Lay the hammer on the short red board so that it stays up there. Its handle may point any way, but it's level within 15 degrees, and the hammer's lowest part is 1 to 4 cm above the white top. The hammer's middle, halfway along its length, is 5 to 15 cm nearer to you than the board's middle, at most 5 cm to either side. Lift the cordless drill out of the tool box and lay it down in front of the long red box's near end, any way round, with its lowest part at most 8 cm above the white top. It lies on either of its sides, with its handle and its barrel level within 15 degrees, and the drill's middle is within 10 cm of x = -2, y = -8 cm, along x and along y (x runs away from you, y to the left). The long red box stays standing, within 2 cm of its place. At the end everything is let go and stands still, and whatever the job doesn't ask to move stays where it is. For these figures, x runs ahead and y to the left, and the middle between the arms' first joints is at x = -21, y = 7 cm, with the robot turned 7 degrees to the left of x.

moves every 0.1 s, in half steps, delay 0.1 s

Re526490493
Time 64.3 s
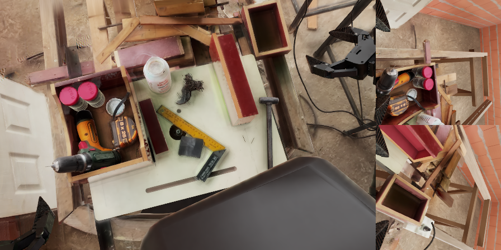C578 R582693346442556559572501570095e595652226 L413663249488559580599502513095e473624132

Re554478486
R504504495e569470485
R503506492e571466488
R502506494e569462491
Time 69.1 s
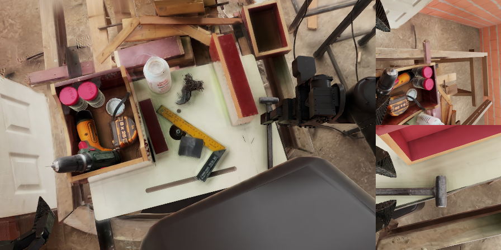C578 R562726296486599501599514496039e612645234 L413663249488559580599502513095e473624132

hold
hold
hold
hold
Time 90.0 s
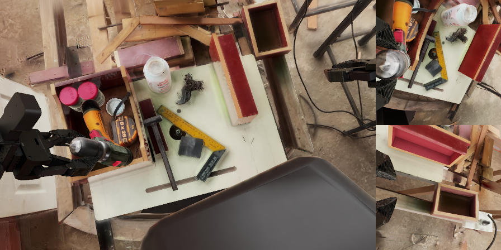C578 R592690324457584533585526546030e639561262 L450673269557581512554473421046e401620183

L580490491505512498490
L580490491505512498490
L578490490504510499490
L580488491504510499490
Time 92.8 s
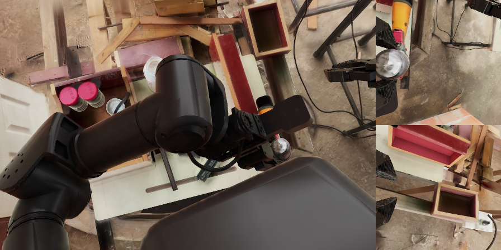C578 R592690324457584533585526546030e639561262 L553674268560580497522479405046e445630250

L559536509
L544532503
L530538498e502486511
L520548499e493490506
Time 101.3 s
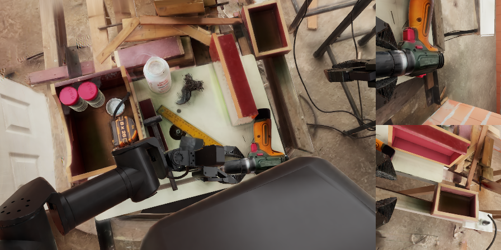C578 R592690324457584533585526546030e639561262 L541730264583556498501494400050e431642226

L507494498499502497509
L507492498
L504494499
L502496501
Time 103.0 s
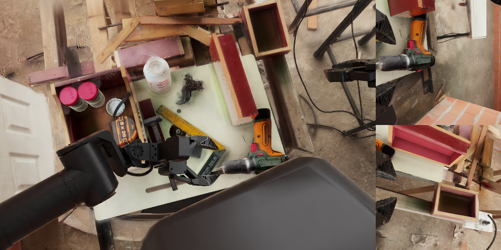C578 R592690324457584533585526546030e639561262 L522704265583555497501493400063e409626218

hold
hold
hold
hold
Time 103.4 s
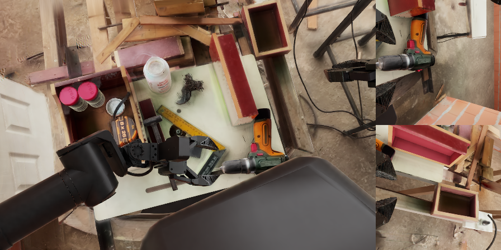C578 R592690324457584533585526546030e639561262 L522704265583555497501493400063e409626218

hold
hold
hold
hold
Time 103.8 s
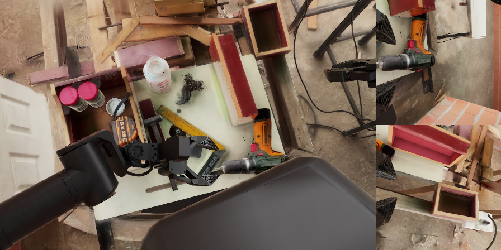C578 R592690324457584533585526546030e639561262 L522704265583555497501493400063e409626218

hold
hold
hold
hold
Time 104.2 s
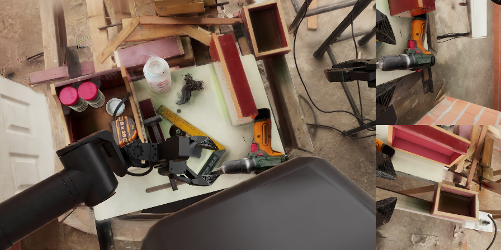C578 R592690324457584533585526546030e639561262 L522704265583555497501493400063e409626218

done
